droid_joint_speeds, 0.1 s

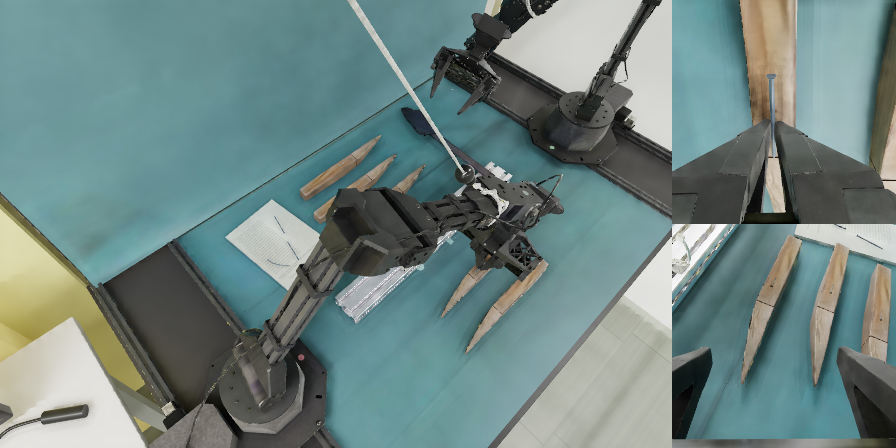R joints -71 1 48 82 73 -150, 200 -192 150, -22 92 -31, 93 29 21, 65. L joints -11 30 -5 0 66 -12, -90 5 43, 1 1 -100, -100 -1 -1, 1. Camera -211 496 792, 42 -37 -83, -66 -75 0

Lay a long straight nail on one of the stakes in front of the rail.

[0.00, 0.00, 0.00, 0.00, 0.00, 0.00, 0.00, 0.00, 0.00, 0.00, 0.00, 0.00, 0.00, 1.00]
